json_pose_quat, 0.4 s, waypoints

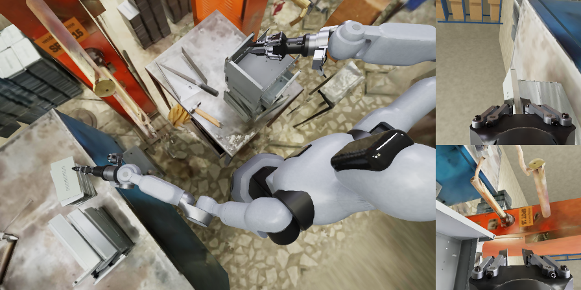R 497 -100 409, 71 62 -33, 37 6 93, 25. L 668 763 103, 69 69 -23, -16 -16 -97, 14. Camera 206 278 1048, 14 -11 -98, -62 -78 0
{"right": {"position": [0.497, -0.100, 0.409], "rotation": [0.187, 0.411, 0.704, 0.549], "gripper": 0.025}, "left": {"position": [0.668, 0.763, 0.103], "rotation": [0.574, -0.724, 0.299, -0.237], "gripper": 0.014}}

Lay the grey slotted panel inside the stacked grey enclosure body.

{"right": {"position": [0.522, -0.045, 0.426], "rotation": [0.313, 0.319, 0.667, 0.596], "gripper": 0.029}, "left": {"gripper": 0.000}}
